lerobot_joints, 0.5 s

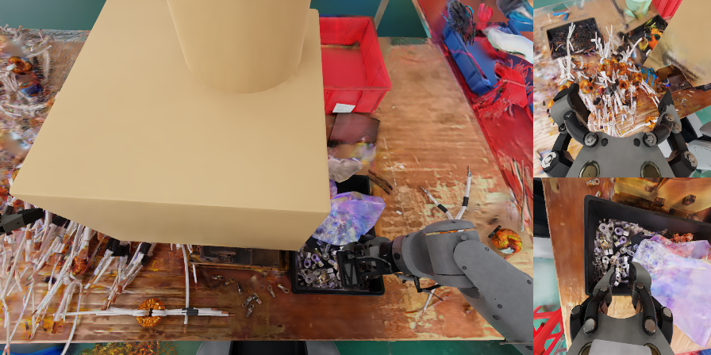R joints -84 -32 68 -121 -61 -56 47, 286 -189 144, 9 45 -89, 98 11 15, 21. L joints 103 -54 -145 -120 11 -32 -80, 351 447 393, 75 -31 -59, -37 -93 2, 121. Camera 197 24 802, 42 -1 -91, 0 -100 1
{"right_j1.pos": -84.5, "right_j2.pos": -31.6, "right_j3.pos": 68.0, "right_j4.pos": -120.7, "right_j5.pos": -60.7, "right_j6.pos": -56.3, "right_j7.pos": 46.8, "right_grip.pos": 17, "left_j1.pos": 102.5, "left_j2.pos": -54.2, "left_j3.pos": -144.8, "left_j4.pos": -120.3, "left_j5.pos": 11.2, "left_j6.pos": -31.5, "left_j7.pos": -80.1, "left_grip.pos": 100}

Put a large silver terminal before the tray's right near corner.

{"right_j1.pos": -46.6, "right_j2.pos": -31.7, "right_j3.pos": 23.5, "right_j4.pos": -114.9, "right_j5.pos": -60.6, "right_j6.pos": -57.2, "right_j7.pos": 46.5, "right_grip.pos": 16, "left_j1.pos": 102.5, "left_j2.pos": -54.2, "left_j3.pos": -144.8, "left_j4.pos": -120.3, "left_j5.pos": 11.2, "left_j6.pos": -31.5, "left_j7.pos": -80.1, "left_grip.pos": 100}
